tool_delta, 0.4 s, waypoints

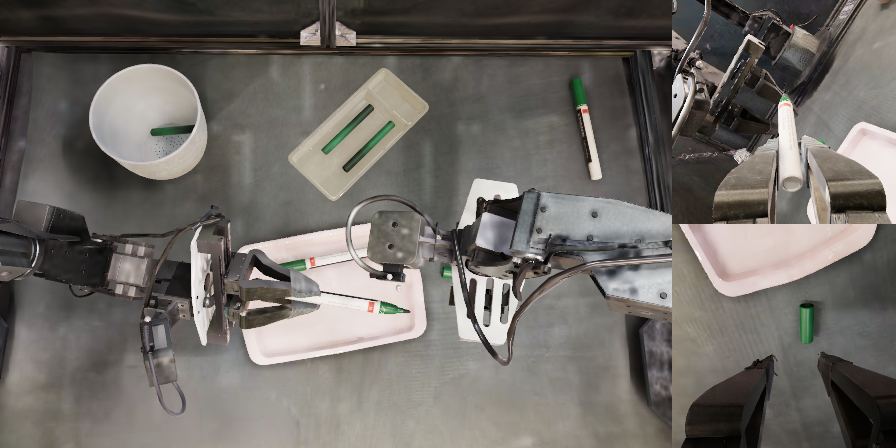R 151 613 98, 0 100 0, 16 0 99, 27. L -20 575 70, 98 0 -18, -10 82 -57, 13. Camera 703, 1 97 25, 100 -1 0

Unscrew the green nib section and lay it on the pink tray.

R538475438500501500501 L500500500500500500487
